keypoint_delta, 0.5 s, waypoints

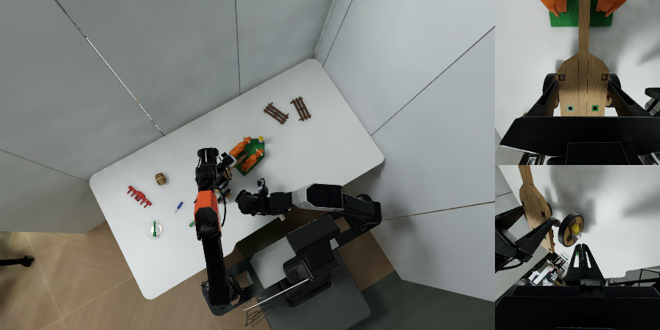R -42 1377 163, -59 78 21, 59 59 -55, 0. L -118 1379 258, 14 98 13, 70 -1 -71, 80. Camera 1462, 0 98 22, 100 0 0

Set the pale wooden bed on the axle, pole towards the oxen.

R500497500499500501499500501 L495512495472500530528500472
